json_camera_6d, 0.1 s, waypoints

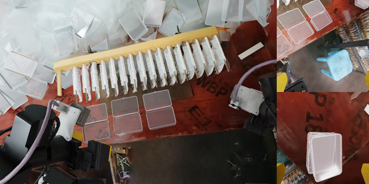R 335 35 838, 6 -11 99, 36 -92 -13, 93. L -110 119 711, 62 -3 78, 77 19 -61, 94. Camera 933, -12 -33 -94
{"right": {"position": [0.335, 0.035, 0.838], "rotation": [-0.930, -0.367, 0.014, 0.362, -0.924, -0.125], "gripper": 0.093}, "left": {"position": [-0.110, 0.119, 0.711], "rotation": [0.137, -0.981, -0.141, 0.771, 0.195, -0.606], "gripper": 0.094}}

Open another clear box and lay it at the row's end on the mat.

{"right": {"position": [0.337, 0.044, 0.841], "rotation": [-0.935, -0.353, 0.030, 0.349, -0.932, -0.102], "gripper": 0.093}, "left": {"position": [-0.115, 0.117, 0.716], "rotation": [0.123, -0.983, -0.139, 0.795, 0.181, -0.579], "gripper": 0.094}}
